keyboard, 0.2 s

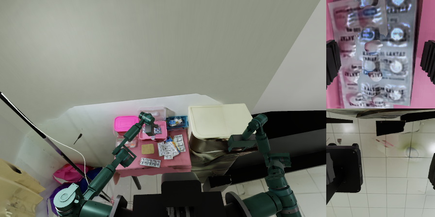R 471 1078 520, 0 100 2, 100 0 5, 80. L -99 1186 746, 19 96 22, 6 21 -98, 70. Camera 1221, -1 77 63, 100 2 0

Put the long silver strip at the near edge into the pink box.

L> a2 r13 s2 x1
